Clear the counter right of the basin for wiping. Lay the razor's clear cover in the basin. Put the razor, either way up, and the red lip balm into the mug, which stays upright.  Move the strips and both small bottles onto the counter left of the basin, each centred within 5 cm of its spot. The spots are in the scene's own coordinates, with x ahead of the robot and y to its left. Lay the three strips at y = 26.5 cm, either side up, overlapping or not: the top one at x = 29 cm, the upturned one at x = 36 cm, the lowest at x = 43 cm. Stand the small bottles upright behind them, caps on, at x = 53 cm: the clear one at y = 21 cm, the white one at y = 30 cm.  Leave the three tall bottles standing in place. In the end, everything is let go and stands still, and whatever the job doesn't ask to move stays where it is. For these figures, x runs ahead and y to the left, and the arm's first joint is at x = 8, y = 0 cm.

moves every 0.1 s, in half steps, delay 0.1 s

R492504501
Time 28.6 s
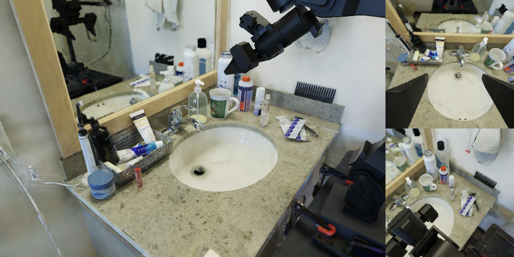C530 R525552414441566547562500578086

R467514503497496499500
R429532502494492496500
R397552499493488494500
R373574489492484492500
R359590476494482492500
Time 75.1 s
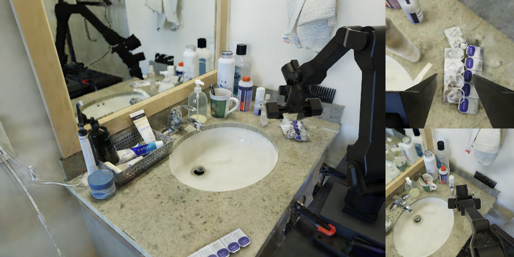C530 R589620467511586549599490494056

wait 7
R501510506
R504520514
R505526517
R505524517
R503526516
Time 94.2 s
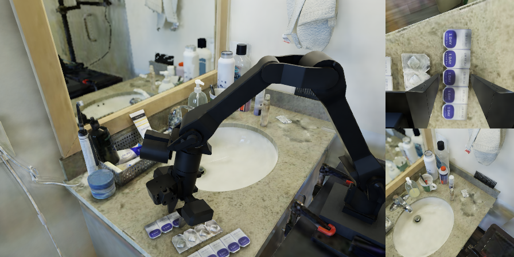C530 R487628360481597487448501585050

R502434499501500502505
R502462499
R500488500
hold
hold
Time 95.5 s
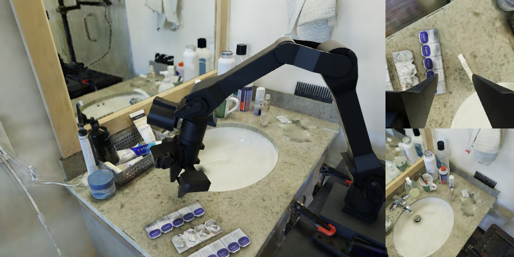C530 R487616377472596494468497595055

R555482688503570518500
R579478699504578520500
R604478701505582522500
R629474695508584523500
R651474679510582524500
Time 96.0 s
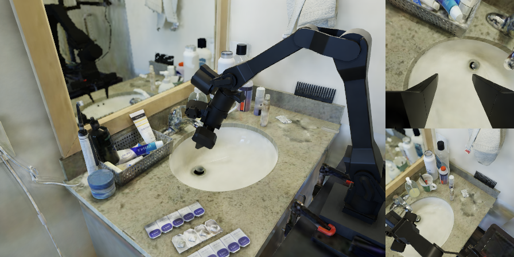C530 R506611425461590521533493594055

R666470659512582523500
R676474636511578521500
R676474610513574520500
R669476584514566518500
R652478559513556514500
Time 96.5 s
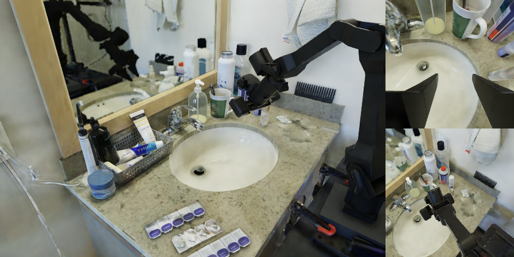C530 R547605459472579555586496551055

R626482540512546512500
R594486525508534509500
R556490513505520507500
R521496504501508502500
hold
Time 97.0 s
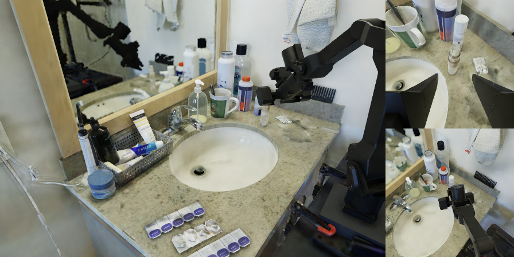C530 R572601467485573567598500521055

hold
hold
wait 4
R498508510
R498518516
R495522519
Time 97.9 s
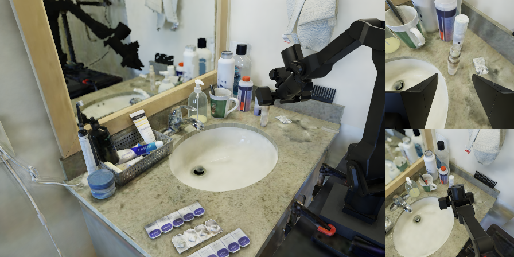C530 R571603469485573567598500521055

R496522521
R496520521
R495524519
R496514515
R498514516
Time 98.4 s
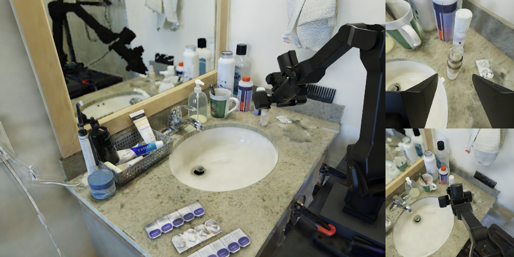C530 R570608473485573567598500521055

R495516519
R495520519
R495522519
R496520521
R496522521
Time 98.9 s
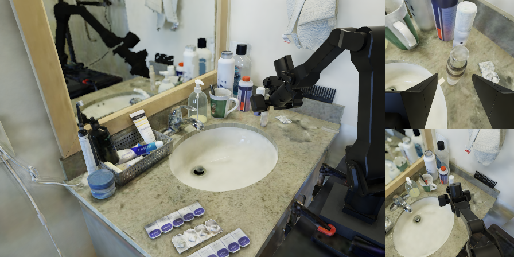C530 R569613477485573567598500521055

R497516514
R498514510
R499510509
R500504504502500499460
R500500500502500499460
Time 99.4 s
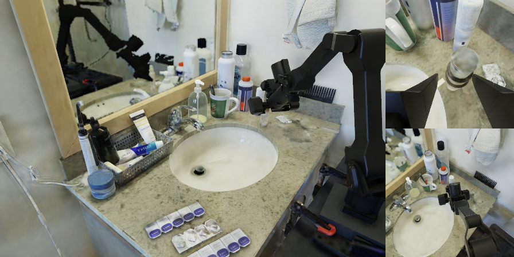C530 R569617480485573567598500521047

R500500500500500500474
R500502500500500500491
R500500500500500500492
R502502499500500500492
R502480488
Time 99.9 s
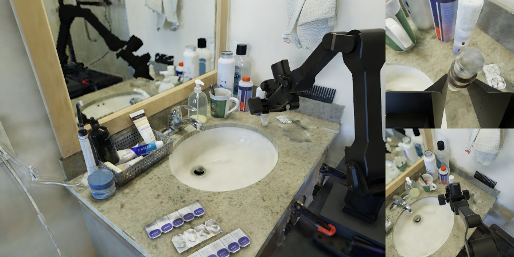C530 R569617481485572567598500521023

R503460477
R508444464
R513440453
R513442444
R512446442
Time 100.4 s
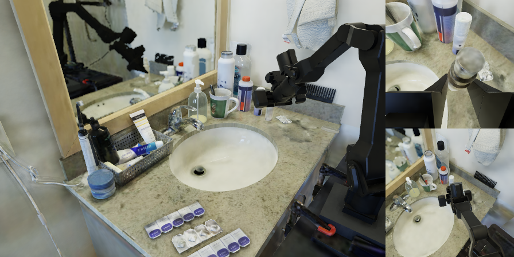C530 R570605473485572567598500521023

R514448442
R515450439
R510472463
R503492488
hold
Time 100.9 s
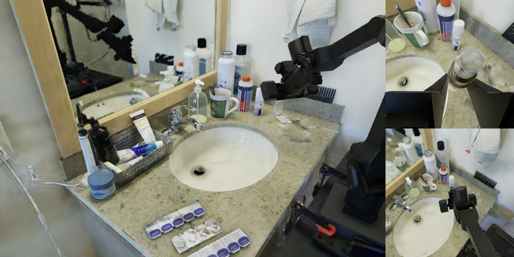C530 R573594461485572568598500521023

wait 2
R489502500500496500490
R462504497500490500490
R420508491500480500490
R378510480500468500490
R348514465500460500490
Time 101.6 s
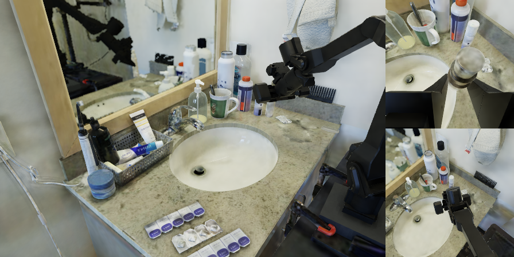C530 R562596460479572566595500531023

R324518445500454500490
R311522420500452500490
R306526394500448500490
R312526372501446502490
R326528353501446502490
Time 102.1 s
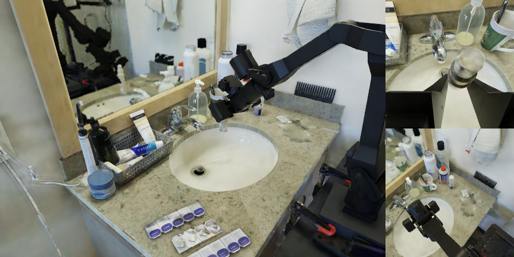C530 R513602437451572549571500571023

R346528340500448500490
R371526338500452500490
R397524346498458501490
R423520366500466500490
R446514395500474500490
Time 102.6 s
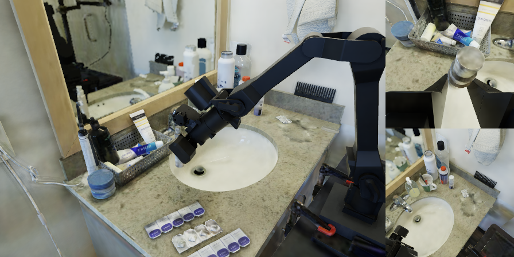C530 R484609402437573527540500592023

R471508436500486500490
R490502476
R498500494
hold
hold
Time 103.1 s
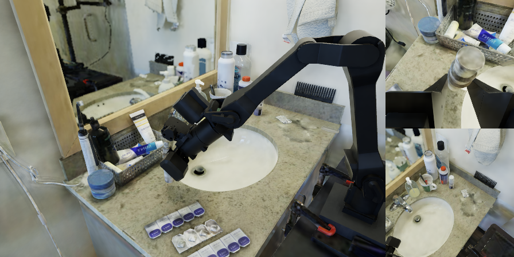C530 R479610391435573522532500595023

hold
R490506502
R483516505
R478520505
R480522504
R484516503
R486512502
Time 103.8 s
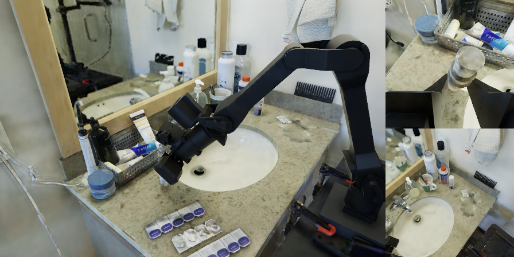C530 R475614392435573522532500595023

R488508503
R490508502
R492504501
R497504499500500500514
R499500498500498500513
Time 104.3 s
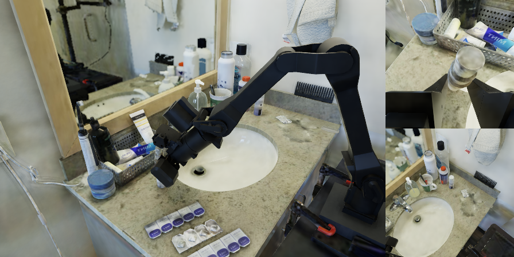C530 R473617393435573522532500595026

R499500498500498500509
hold
hold
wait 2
R519488494
R538476488
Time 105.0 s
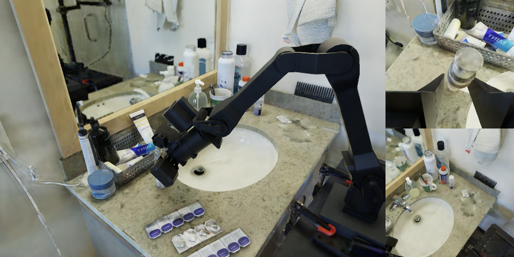C530 R474616392435573522532500595034

R559458479500494500513
R569452477500488500513
R574448475500484500517
R573448477502484499511
R544468486502492499505
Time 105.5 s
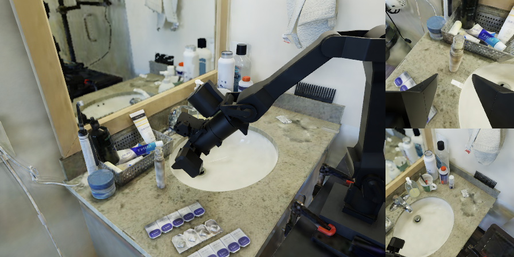C530 R488604388433572517524500597058

R515490494
hold
hold
hold
R501500508498502501500
R502498534500508500500
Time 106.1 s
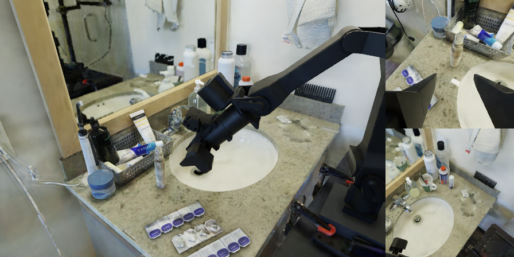C530 R492602386433572515522500598060

R505496572500518500500
R512492608500528500500
R524492638500536500500
R541494661500544500500
R559494677500548500500
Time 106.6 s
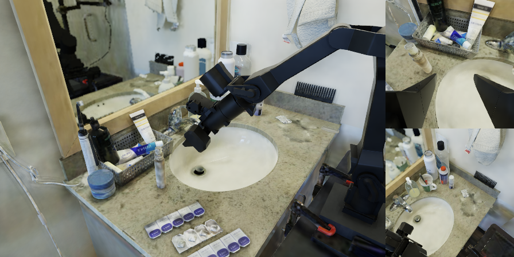C530 R496600410437572529542500591060

R582492691500552500500
R605494694500554500500
R630496690500556500500
R648496676500554500500
R660498660500552500500
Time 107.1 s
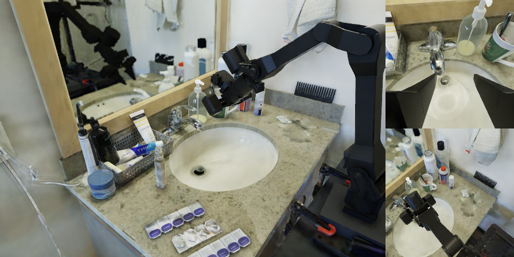C530 R521600457457572554578500562060

R668498639500550500500
R665498616500546500500
R652500591501540502500
R631502566500532500500
R600502544500524500500
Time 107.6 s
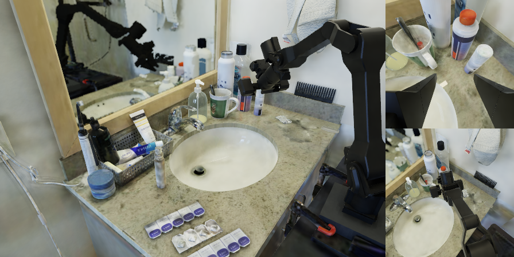C530 R561600487481572566596500527060

R559500525500514500500
R522502510
R503500501
hold
hold
